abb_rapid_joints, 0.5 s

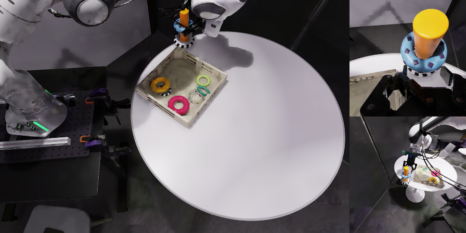R joints 15 54 8 -72 28 110 61, 606 361 108, -38 44 -82, 80 60 -5, 71. Camera 469 -437 826, 4 45 -89, 100 -8 0
MoveAbsJ [14.9,53.8,8.1,-71.8,28.4,109.9,60.6], vmax, fine, tool0;
g_MoveTo 70.9;

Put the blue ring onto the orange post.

MoveAbsJ [14.6,59.9,9.2,-68.8,29.8,113.8,57.3], vmax, fine, tool0;
g_MoveTo 61.1;
